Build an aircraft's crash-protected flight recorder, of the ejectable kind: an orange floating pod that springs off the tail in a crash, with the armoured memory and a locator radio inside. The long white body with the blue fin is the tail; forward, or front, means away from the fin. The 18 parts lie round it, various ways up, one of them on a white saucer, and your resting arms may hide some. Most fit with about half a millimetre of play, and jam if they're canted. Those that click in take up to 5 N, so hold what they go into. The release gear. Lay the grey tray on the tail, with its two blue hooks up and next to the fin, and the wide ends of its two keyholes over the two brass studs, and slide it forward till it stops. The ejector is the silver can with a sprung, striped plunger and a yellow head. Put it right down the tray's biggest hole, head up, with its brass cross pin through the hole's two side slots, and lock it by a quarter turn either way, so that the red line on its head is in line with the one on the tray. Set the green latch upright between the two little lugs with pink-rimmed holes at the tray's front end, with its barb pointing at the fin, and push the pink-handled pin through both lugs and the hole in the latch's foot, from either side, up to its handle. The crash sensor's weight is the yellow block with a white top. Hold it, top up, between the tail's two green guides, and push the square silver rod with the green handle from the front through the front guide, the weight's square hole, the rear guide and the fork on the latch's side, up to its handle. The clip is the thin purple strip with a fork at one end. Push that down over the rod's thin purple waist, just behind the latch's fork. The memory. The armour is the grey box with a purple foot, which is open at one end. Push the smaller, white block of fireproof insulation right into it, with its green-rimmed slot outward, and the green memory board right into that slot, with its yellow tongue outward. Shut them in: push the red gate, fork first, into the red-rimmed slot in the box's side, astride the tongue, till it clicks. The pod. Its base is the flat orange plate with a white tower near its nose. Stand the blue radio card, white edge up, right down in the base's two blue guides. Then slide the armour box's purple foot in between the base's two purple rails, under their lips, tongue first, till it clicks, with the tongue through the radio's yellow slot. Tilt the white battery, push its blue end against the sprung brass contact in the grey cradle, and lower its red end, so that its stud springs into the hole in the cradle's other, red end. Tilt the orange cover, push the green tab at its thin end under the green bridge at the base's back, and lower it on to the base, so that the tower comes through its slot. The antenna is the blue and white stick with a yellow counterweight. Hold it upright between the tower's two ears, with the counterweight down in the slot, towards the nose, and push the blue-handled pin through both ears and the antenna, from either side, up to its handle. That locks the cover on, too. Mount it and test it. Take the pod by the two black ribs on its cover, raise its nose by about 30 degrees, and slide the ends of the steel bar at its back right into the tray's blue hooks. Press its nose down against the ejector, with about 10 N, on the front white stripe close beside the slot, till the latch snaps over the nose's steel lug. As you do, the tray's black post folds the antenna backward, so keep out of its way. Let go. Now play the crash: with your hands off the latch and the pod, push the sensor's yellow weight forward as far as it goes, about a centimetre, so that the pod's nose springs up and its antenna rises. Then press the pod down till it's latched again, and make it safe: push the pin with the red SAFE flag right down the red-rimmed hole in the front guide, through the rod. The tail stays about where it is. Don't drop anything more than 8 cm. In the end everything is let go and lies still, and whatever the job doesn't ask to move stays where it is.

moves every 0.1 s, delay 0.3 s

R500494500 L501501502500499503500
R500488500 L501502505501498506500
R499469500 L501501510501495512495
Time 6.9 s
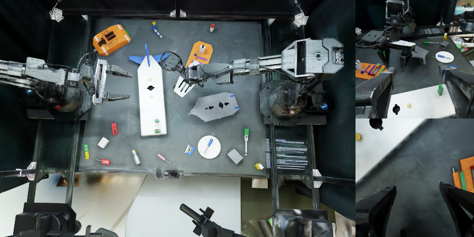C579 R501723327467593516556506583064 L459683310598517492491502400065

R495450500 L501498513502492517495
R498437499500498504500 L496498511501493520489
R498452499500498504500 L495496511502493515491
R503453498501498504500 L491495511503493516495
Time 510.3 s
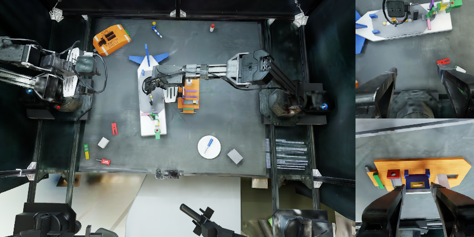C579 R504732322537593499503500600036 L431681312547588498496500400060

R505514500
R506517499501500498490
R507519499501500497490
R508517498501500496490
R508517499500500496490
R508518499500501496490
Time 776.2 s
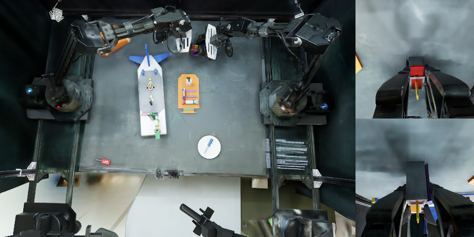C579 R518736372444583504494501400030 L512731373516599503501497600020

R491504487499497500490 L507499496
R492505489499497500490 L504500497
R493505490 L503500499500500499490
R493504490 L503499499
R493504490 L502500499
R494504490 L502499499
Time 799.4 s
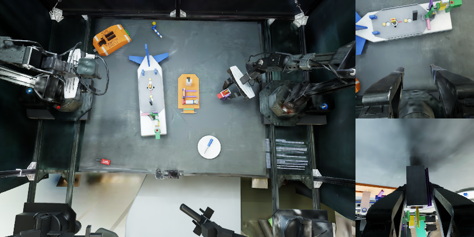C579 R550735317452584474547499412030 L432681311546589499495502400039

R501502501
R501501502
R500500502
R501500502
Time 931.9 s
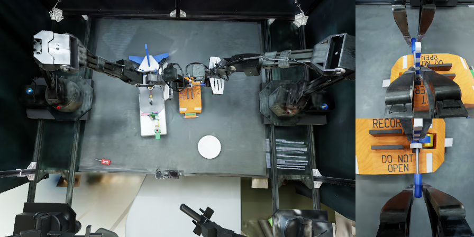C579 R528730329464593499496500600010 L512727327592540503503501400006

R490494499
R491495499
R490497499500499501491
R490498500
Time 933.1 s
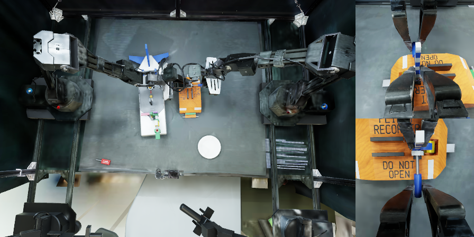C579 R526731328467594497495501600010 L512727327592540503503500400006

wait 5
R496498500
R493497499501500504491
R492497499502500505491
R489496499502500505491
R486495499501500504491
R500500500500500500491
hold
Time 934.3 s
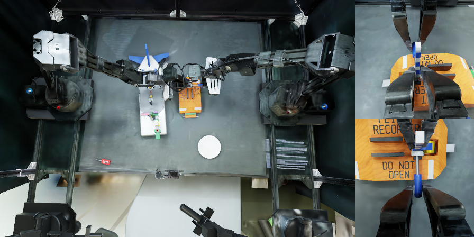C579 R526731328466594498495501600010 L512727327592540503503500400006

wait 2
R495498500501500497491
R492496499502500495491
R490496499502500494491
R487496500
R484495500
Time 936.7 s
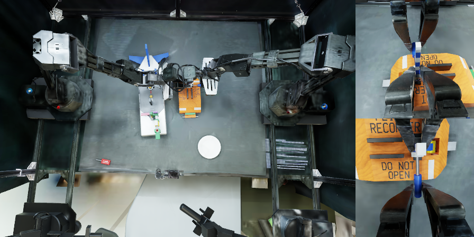C579 R525731328477597499496500600010 L512727327592540503503501400006

R492495499502500498491
R492496500501498499491
R491496500501498499491
R491496500501497499491
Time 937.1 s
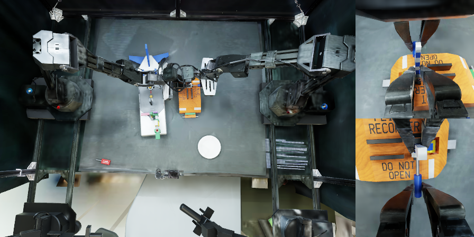C579 R525731328481598501498499600010 L512727327591540503503501400006

R491496500501497501491
R490496500500497503491
R490497500500497504491
R490497500500497505491
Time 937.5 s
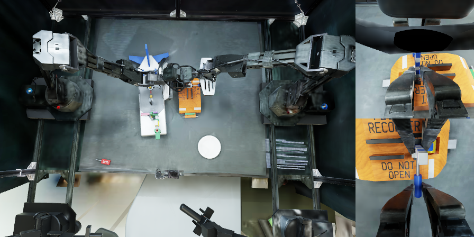C579 R525730328485599501497499600010 L512727327591540503503501400006

R489497500501499506491
R490497499500501506491
R490496499500501506491
R493496498500502505491
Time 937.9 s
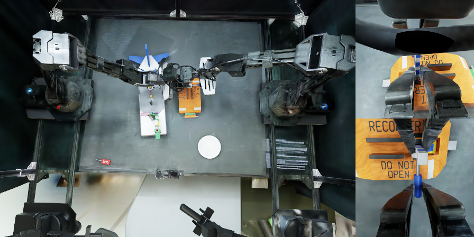C579 R525731328484599500494499600010 L512727327591541503503501400006

R494496498500502502491
R495495498501502500491
R495494498501502498491
R494494499501502497491
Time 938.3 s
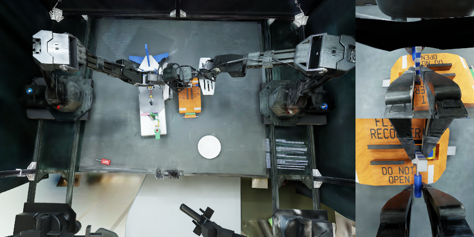C579 R523731328480598500496499600010 L512727327591541503503501400006

R494495500500499500491
R494496500500497503491
R493496500500496505491
R493497501500496506491
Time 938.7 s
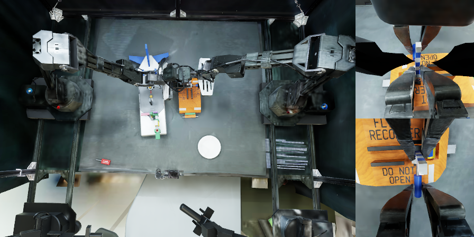C579 R523731328484599501498498600010 L512727327591541503503501400006

R492497500500498504491
R492496500501500503491
R492496499501500503491
R492496499501500503491
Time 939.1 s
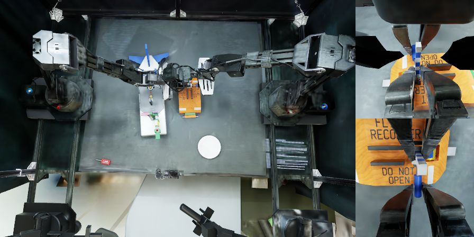C579 R523731328482598500495499600010 L512727327591541503503501400006

R492496499501499503491
R492496500501499503491
R492496500501500503491
R492496499501499503491
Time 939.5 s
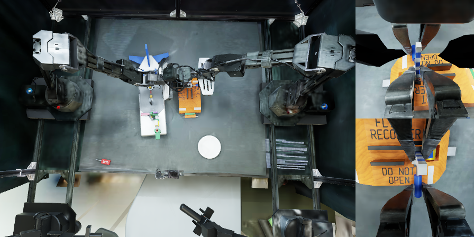C579 R523731328482598500495499600010 L512727327591541503503501400006

R492496500501499503491
R492496500501499503514
R492496500501500503510
R493496499501500503506
R498498499
R500498500
R501498500
R501498500
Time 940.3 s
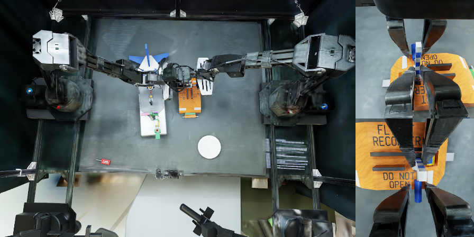C579 R521730328479598501494498600020 L512727327591541503503501400006

hold
R501498500500500504500
R501498500499500508500
R502497500499500511500
R503497501499501512500
R504497503500501513500
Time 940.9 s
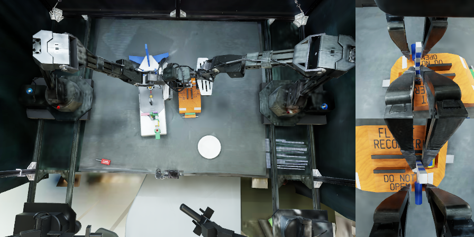C579 R520730328475597500494498600019 L512727327591541503503501400006

R504497503500501513500
R504497502500501508500
R505498502499502503500
R505499501499501500481
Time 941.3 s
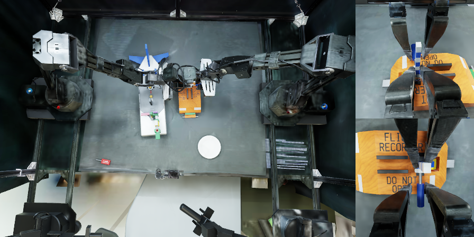C579 R519730327461592499493498600019 L512727327591541503503501400006

R505499501500500500481
R505499500500500499491
R505499500500500499491
R505499500500499499491
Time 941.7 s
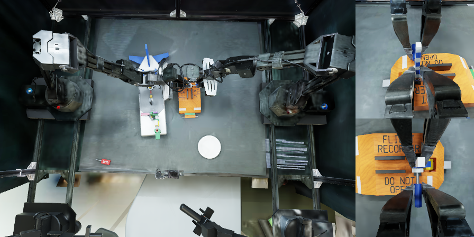C579 R519730328456590500495498600010 L512727327591541502502501400006

R505499499
R505499500
R505499499
R505499500
R505499499
R505499499
R505499499
R505499500
R505499500
R504499500
R503499500
R501499499
R498499499
R496499499
R494499500
R492499499
R491499499
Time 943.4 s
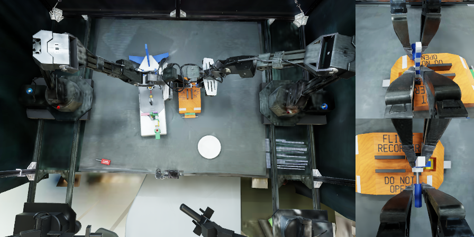C579 R519730328456590500494498600010 L512727327591541502502501400006

R491499499
R492499499
R493499499
R493499499
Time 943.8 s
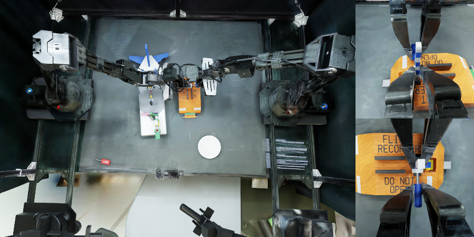C579 R519730328457590499494498600010 L512727327591541502502501400006

R494499499
R494499499
R494499499
R494499499
R494499499
R494499499
R494499499
R494499499
R494499499
R494499499
R494500499
R493499499
R494499499
R500500500500500500491
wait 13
L501501501500500500514
L501500501500500500508
hold
L501499503
L501499504
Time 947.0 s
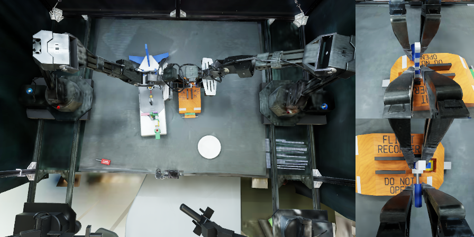C579 R519730328457590499494498600010 L512727326591541502502501400011

L501499504
L501499504
L501499504
L501499504
L501499504
L501499504
L501499504
L501499504
L501499504
L501499504
L501499504
R498499500 L501499504
R497500500 L501500504
R495500500500501500491 L501499504
R494499499 L501499504
R494500500501502500491 L501499504
R494500500 L501499504
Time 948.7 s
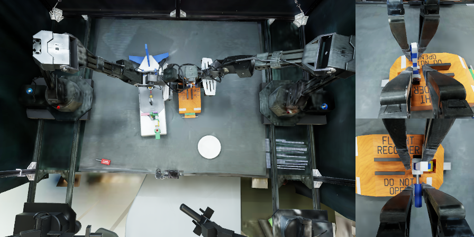C579 R518730328457591499495498600010 L512727326591541502502500400013

R495499500 L501499504
R496499500 L501499504
R496499500 L501499504
R496498500501500502491 L501499504
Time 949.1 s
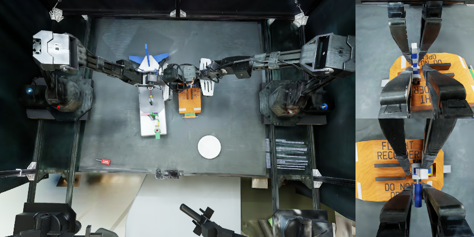C579 R517730328458591500497498600010 L512727326591541502502500400013

R496498500 L501499504
R496498500 L501499504
R498499500500500501491 L501499504
R501500500 L501499504
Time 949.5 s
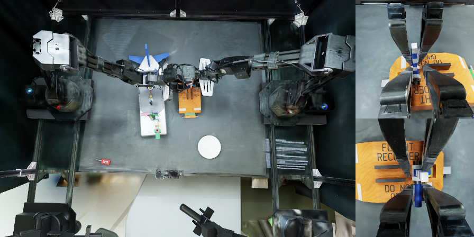C579 R516730328458591501497498600010 L512727326591541502502500400013

L501499504
L501499504
L501499504
L501499504
L501499504
L501499504
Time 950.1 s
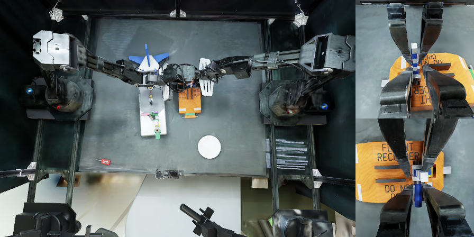C579 R516730328458591500497498600010 L512727326591541502502500400013

L501499504
L501499504
R500500500 L501499504
L501499504
L501499504
L501499504
R500499500500500500514 L501499504500499500511
R500499500500500500507 L501499504500499500511
L501499502500500500506
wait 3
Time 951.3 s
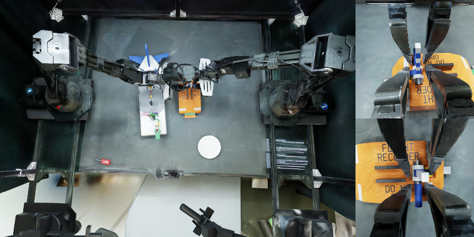C579 R516730328458591500497498600018 L512727327591541503503500400022

L502499499
R501498500 L501499498
R502496500 L500499498
R506487500 L497496497
R509478500 L494494495
R520467498500502501500 L487487495
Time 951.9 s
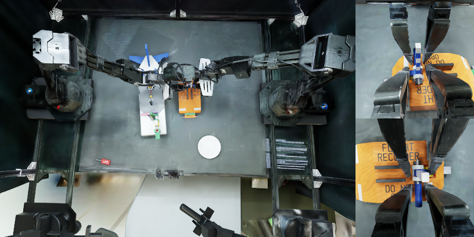C579 R516730328458591500497498600017 L512727327591541503503500400023

R530460496499504501500 L481481496
R543456491498505501500 L484470497507503502500
R552455487498506500500 L488461502512504504500
R556456482498506500500 L496460502519508510500
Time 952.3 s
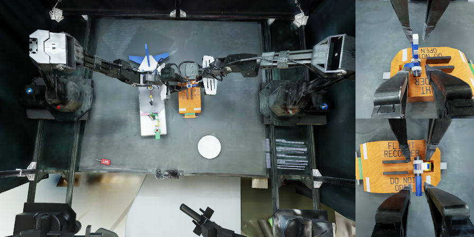C579 R520721327457590500497498600017 L508728326590544502502500400023

R556457480499505500500 L503462502523510514500
R555458476 L510461501525513517507
R555459475500501499500 L512464498522513516507
R537477484 L511469501515508510500
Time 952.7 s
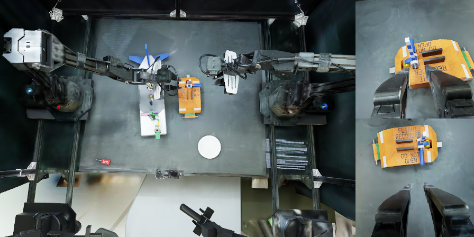C579 R536702322454589502505500600017 L502720325584554504493518402023

R531480485500498499500 L512471502518510511505
R533475482500498500500 L513471501520515515505
R526477483 L514474498520518519508
R516486489500497499500 L513481496519519521506
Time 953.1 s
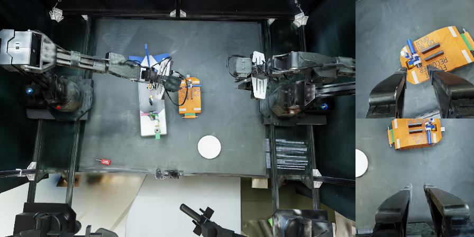C579 R551689314452588503505500600017 L503715324572569506474535410029

R506496497 L513487496517520522505
L512491496515521522500
R499502501 L512495496513521523500
R498503501 L513497496511522523500
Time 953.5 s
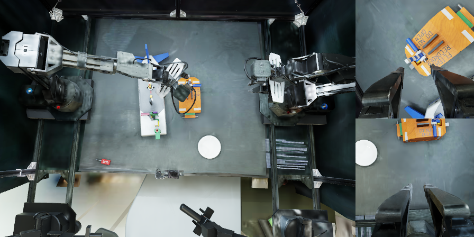C579 R560681309451587501502500600017 L506711323552585513440546435039

R498503501 L512502495509523524500
R498503501 L512506494507523524500
R498503501 L511509495505521522500
R498502501 L510511496503520520500
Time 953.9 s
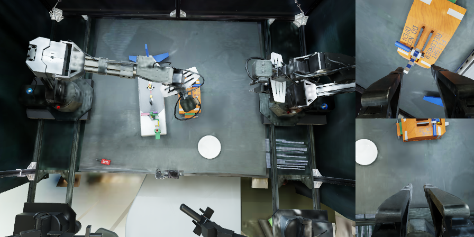C579 R561680309451587501502500600017 L507713322529594517414534461041

R498501501 L508506498501513513500
L507500499500507506500
L507493501
L507489501
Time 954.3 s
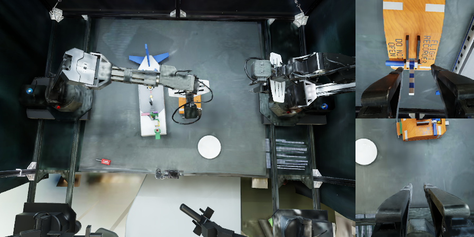C579 R561681309452588501503500600017 L509721320501598521400502493041

L507487501499500496500
L507487501499500496500
L507487501499500496500
L507487501499500496500
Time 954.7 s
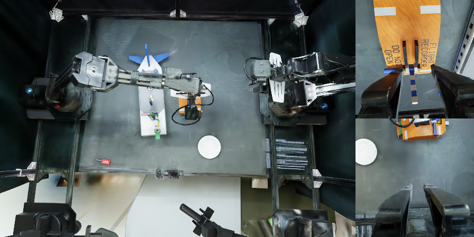C579 R560681309452588501503500600017 L509723320495598522400496497041

L507487501499500496500
L507487501499500496500
L507487501499500496500
L506488501499500496500
L506488501499500496500
L507487501499500496500
L506487501499500496500
L506488501499499496500
L506487501499499496500
L506487501499500496500
L506488501499500497500
L506487501499499496500
L506487502499500496500
L507486502499500496500
L507487502499499496500
L507487502499499496500
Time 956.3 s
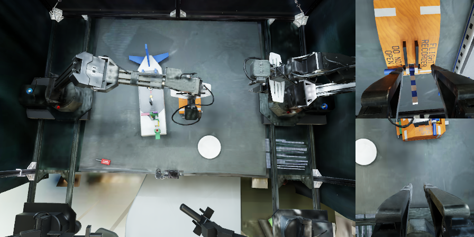C579 R560681309452588501503500600017 L509723319495598521400496498041

L506487502499499496500
L507487502499499496500
L507487502499499496500
L507487502500499496500
L507487502500499496500
L507487502499500495500
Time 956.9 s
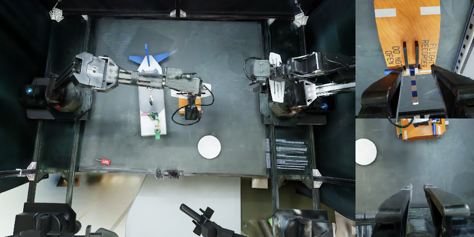C579 R560681309452588501503500600017 L509723319495598521400496498041

L507487502499500495500
L506487502499499496500
L504486502500499496500
L504487502500499496500
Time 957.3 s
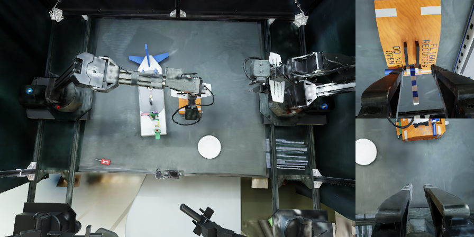C579 R560681309452588501503500600017 L510724319496598521400496498041

L505487501499500496500
L505486501499499496500
L505486501499499496500
L505486502499499496500
L505486502499499496500
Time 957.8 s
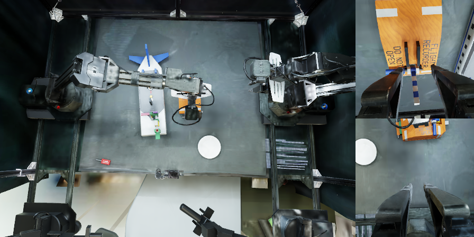C579 R560681309452588501503500600017 L510724319496598521400496498041

L505486502499499496500
L505488503499499496500
L506490504499499495500
L507496504499499494500
L506501506499499495500
L505500506500499495500
L504499507500498496500
L504498507500498496500
L503499507500499497500
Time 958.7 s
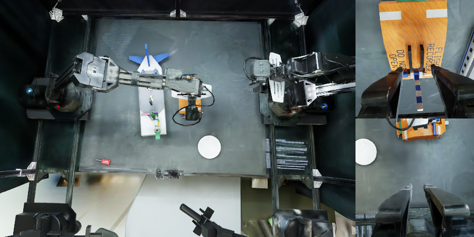C579 R560681309452588501503500600017 L511726319499598520400499499041

L503500507499498497500
L502498507
L502497508
L502497508
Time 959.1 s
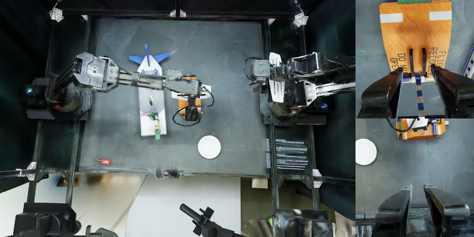C579 R560681309452588501503500600017 L512729319501598520400501499041

L502497507
L501496507
L501496506
L502496506
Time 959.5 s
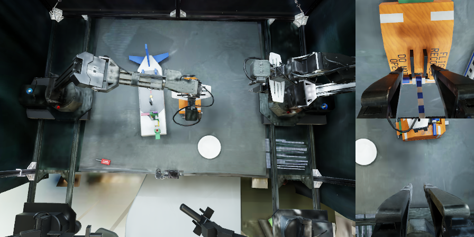C579 R560681309452588501503500600017 L512729319501598520400501499041

L502495506
L502494506
L502495506
L502495506
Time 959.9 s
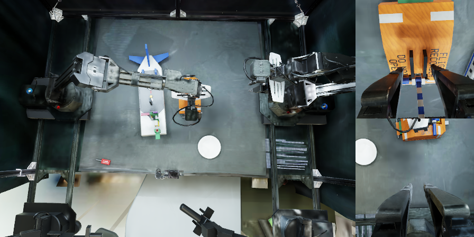C579 R560681309452588501503500600017 L512730319501598520400501499041

L502495506
L502495506
L502495503
L502494501
L502494500
L502494499
L502494500
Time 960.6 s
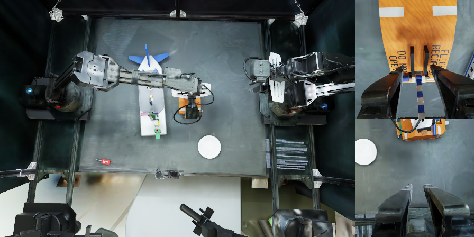C579 R560681309452588501503500600017 L512730321501598520400502497041

L502494499
L502494499
L502495500
L502495501
L502496501
L501497500
L501497500
L502497500
L501498500
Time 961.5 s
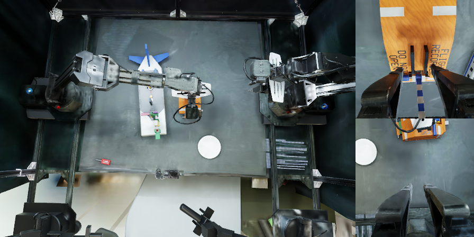C579 R560681309452588501503500600017 L512729321501598520400502497041

L501498500
L501498500
L501498500
L501498500
L501498500
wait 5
L499503499501501501500
L498506499501501502500
L497509499501501503500
L498510498501501503500
L498511497501501503500
L498511497
L498512497
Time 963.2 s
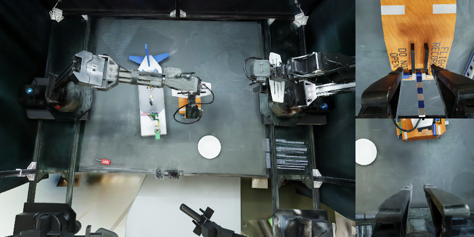C579 R560681309452588501503500600017 L512728321502598520400502497041

L498511497
L497512496
L497512496
L498512497
L498512497
L498512497
L498512497
L498512497
L498509497
L498508497
